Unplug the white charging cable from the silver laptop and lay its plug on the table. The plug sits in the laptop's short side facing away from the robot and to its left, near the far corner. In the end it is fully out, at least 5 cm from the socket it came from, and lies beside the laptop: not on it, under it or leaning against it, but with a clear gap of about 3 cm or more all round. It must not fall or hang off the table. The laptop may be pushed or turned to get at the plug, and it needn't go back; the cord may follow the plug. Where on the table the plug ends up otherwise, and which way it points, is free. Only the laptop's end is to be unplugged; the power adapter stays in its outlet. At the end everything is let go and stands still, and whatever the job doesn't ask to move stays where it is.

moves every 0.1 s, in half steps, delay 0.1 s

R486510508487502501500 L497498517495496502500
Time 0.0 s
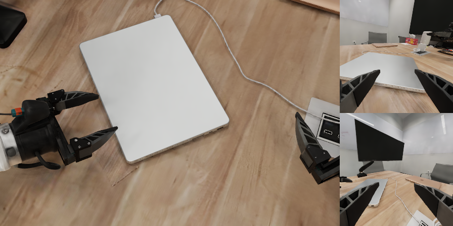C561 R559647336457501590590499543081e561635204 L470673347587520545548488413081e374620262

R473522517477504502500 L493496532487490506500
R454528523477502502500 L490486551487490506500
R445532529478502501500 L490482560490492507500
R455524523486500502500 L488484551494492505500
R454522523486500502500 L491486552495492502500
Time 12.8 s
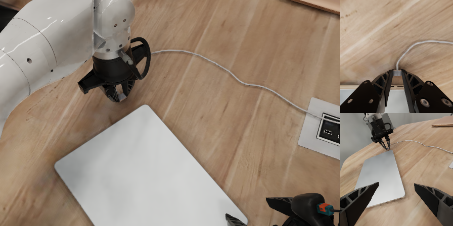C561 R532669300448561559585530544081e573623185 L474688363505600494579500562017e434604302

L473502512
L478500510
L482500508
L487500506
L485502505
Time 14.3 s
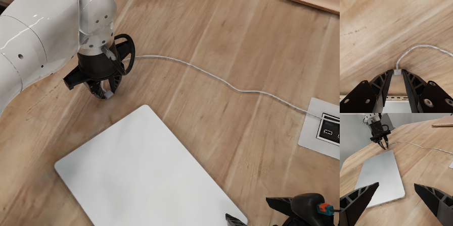C561 R532669300448561559585530544081e573623185 L467689366504600494578500562028e434604302

hold
hold
hold
hold
L500486500500500500513
L500472500500500500514
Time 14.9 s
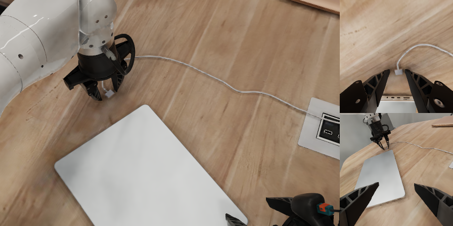C561 R532669300448561559585530544081e573623185 L468689366504600494578500562038e433603302

L494446496502500499540
L489428490502500499533
L480424480500500500520
L477426478
L483456488
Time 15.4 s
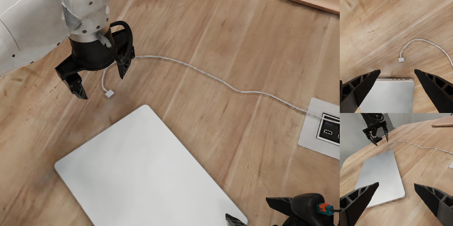C561 R532669300448561559585530544081e573623185 L467674362504600493579501561080e421601303

L489484501
L494500501
hold
hold
hold
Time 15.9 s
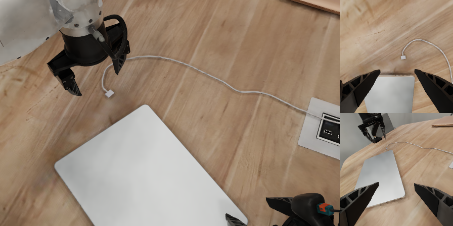C561 R532669300448561559585530544081e573623185 L465670361504600494579500561080e417600303

hold
hold
hold
hold
hold
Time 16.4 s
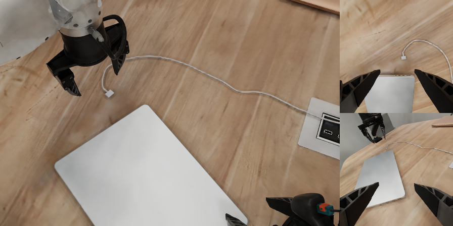C561 R532669300448561559585530544081e573623185 L465671361504600494579500562080e417600303

hold
hold
hold
hold
hold
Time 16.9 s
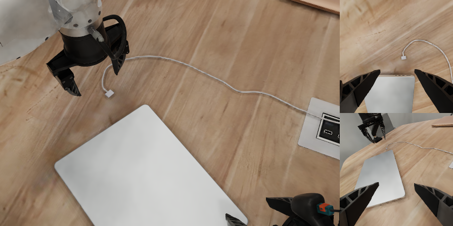C561 R532669300448561559585530544081e573623185 L465671361504600494579500562080e417600303

done
